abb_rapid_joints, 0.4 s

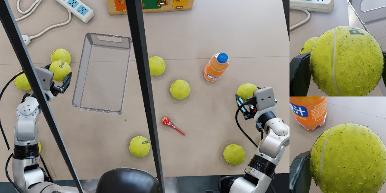R joints -31 -47 -15 30 11 23 55, 374 -300 83, 79 36 -50, 44 -90 5, 62. L joints -15 50 17 -2 -32 38 -27, 360 283 107, 90 -21 -39, -25 -97 -7, 62. Camera 98 -16 932, 25 3 -97, 13 -99 0
T_ROB_R: MoveAbsJ [-31.4,-46.6,-14.9,30.3,11.0,23.2,55.2], vmax, fine, tool0;
T_ROB_R: g_MoveTo 62.1;
T_ROB_L: MoveAbsJ [-15.4,50.4,17.0,-2.1,-32.2,37.7,-27.4], vmax, fine, tool0;
T_ROB_L: g_MoveTo 62.2;

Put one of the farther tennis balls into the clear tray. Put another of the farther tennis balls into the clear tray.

T_ROB_R: MoveAbsJ [-27.9,-44.8,-14.8,19.8,13.2,28.7,54.9], vmax, fine, tool0;
T_ROB_R: g_MoveTo 43.7;
T_ROB_L: MoveAbsJ [-30.8,44.2,7.6,-5.3,-29.1,49.2,-10.5], vmax, fine, tool0;
T_ROB_L: g_MoveTo 44.4;
